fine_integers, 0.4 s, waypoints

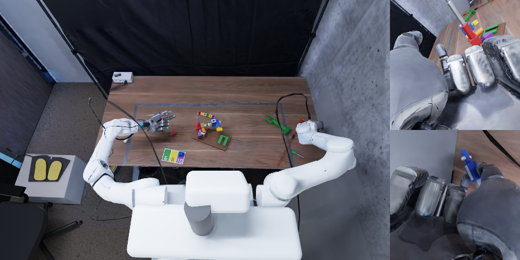R 464 -666 60, -37 -41 -83, -73 68 -1, 17, tips -48 -152 237, -46 -178 237, -25 -147 137, -3 -149 133, 15 -155 126. L 545 193 230, 11 -92 37, -3 -38 -93, 29, tips -72 147 227, -71 184 227, -35 153 129, -16 156 127, 5 164 120. Camera -160 41 1321, 48 2 -88, -1 -100 -2
46418,-66616,6015,10311,-23715,3234,1704,-4844,-15210,23654,-4634,-17757,23718,-2460,-14659,13662,-317,-14859,13336,1501,-15462,12594,54511,19289,23014,-1743,17349,-25713,2862,-7197,14731,22686,-7126,18441,22723,-3453,15287,12858,-1573,15576,12668,518,16395,11965

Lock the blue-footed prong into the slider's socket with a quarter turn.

52863,-52920,12737,13804,-25809,433,0,-4844,-15209,23654,-4633,-17754,23717,-2460,-14660,13662,-317,-14859,13336,1501,-15463,12594,54522,19288,23019,-1740,17354,-25712,3103,-7200,14736,22684,-7119,18426,22719,-3453,15288,12858,-1567,15563,12687,518,16395,11965
